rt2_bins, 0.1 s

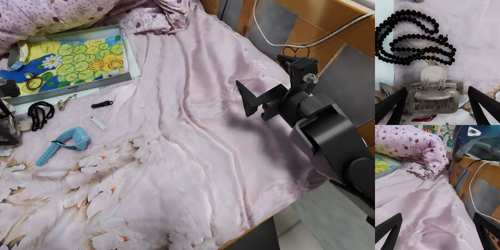R 492 -131 140, 91 42 -5, 41 -85 33, 99. L 412 477 27, 3 -8 -100, -82 -57 2, 85. Base. Camera 218 27 401, 48 0 -87, 0 -100 0

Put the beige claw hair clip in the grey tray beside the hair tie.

0 128 128 128 128 128 128 2 128 128 127 128 128 128 36 128 128 128
